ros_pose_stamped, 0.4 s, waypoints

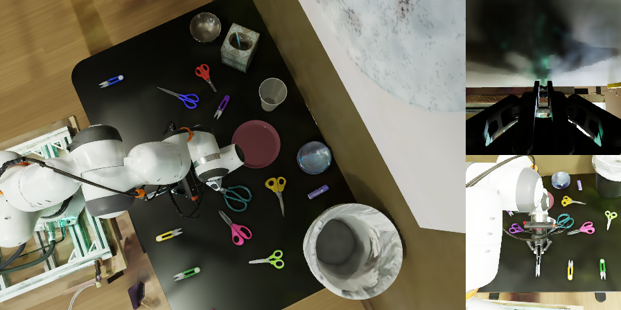R 340 -93 18, -85 0 -52, 0 -100 1, 15. Camera 559 -240 1414, 4 12 -99, 93 -37 -1
pose: {position: {x: 0.3397, y: -0.0928, z: 0.0180}, orientation: {x: 0.872, y: -0.003, z: -0.490, w: 0.002}}
gripper: {position: 0.0148}

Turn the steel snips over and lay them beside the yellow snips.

pose: {position: {x: 0.3411, y: -0.0926, z: 0.0171}, orientation: {x: 0.874, y: -0.003, z: -0.485, w: 0.001}}
gripper: {position: 0.0000}
